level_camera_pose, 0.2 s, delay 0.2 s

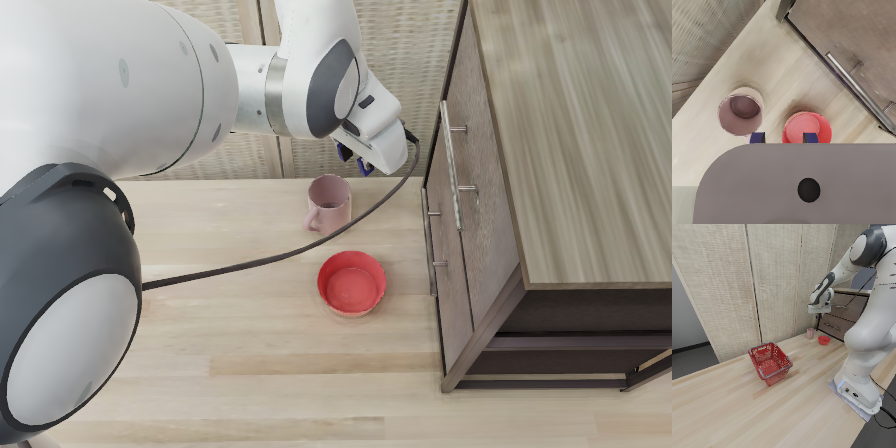R 19 634 491, 18 98 -3, 67 -14 -73, 35. Camera 868, -1 86 51, 100 2 0
R505659373518598497567486427035

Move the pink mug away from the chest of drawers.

R500674375502600500569498428034
